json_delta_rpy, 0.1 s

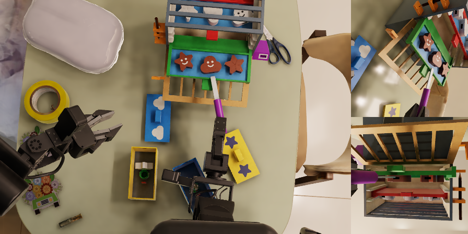R 381 -54 154, 100 -8 4, -4 1 100, 18. L 361 208 203, 49 -66 -57, -81 -59 0, 29. Camera 163 45 1168, 22 1 -97, 5 -100 0

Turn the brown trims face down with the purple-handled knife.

{"right": {"position": {"x": 1.8, "y": 0.3, "z": 1.2}, "rotation": {"roll": 0.0, "pitch": -0.1, "yaw": 0.1}, "grip": 0.00}}
